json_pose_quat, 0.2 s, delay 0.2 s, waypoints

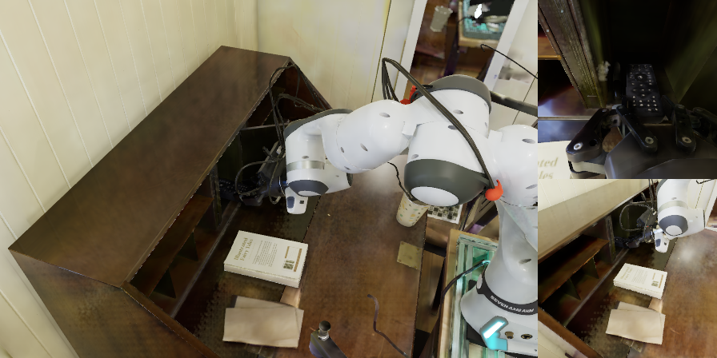R 710 -95 61, 88 1 -48, 2 -100 1, 57. Camera 315 693 901, 27 -69 -67, -93 -37 0
{"arm": {"position": [0.710, -0.095, 0.061], "rotation": [0.000, -0.861, -0.011, -0.509], "gripper": 0.057}}

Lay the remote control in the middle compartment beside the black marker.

{"arm": {"position": [0.775, -0.100, 0.056], "rotation": [-0.004, -0.857, 0.011, -0.515], "gripper": 0.017}}
